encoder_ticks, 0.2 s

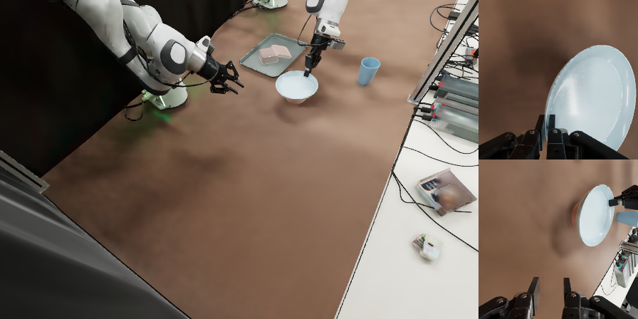R joints -133 34 102 -158 -146 195 -27, 372 -493 202, 57 42 -71, 41 60 68, 30. L joints -42 59 -10 -65 -24 141 -22, 520 -149 86, -6 -51 -86, -12 -85 51, 8. Camera 853 -1124 863, -36 44 -82, 83 55 -8
540,2436,3212,254,387,4271,1743,30,1565,2718,1938,1303,1774,3655,1803,8

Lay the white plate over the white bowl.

540,2436,3212,254,387,4271,1743,29,1572,2729,1929,1302,1766,3672,1822,0
